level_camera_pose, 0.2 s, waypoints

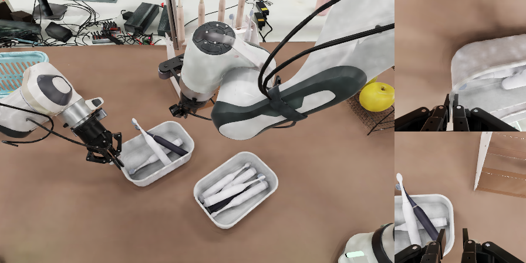R -24 574 496, -15 93 34, 84 -6 54, 26. L -245 705 392, 53 74 -41, 80 -26 55, 7. Camera 769, 0 80 59, 100 0 0
R494643374485593534584494554026 L439676348553574459580474555007

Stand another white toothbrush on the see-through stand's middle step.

R487648367485595527582496558027 L439676348553574458580474554000
